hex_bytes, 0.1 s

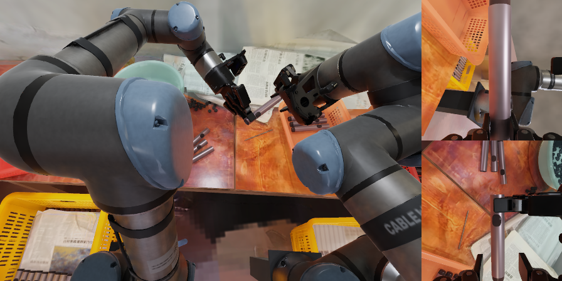R 174 452 345, -29 88 38, -56 -48 68, 42. L 104 523 342, 60 35 -72, 20 -94 -29, 22. Camera 750, -1 89 46, 100 2 0

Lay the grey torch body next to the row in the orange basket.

8007ED81F7E0806805841808803802800800800FFE
